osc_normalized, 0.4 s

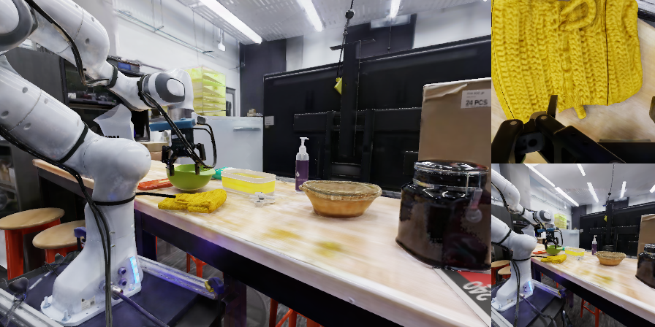R 242 -43 88, -8 -10 -99, -25 96 -8, 88. Camera -385 -579 235, 89 43 -13, 44 -90 0

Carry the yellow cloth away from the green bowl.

[-0.107, 0.019, -0.063, -0.026, 0.022, 0.042, -1.00]
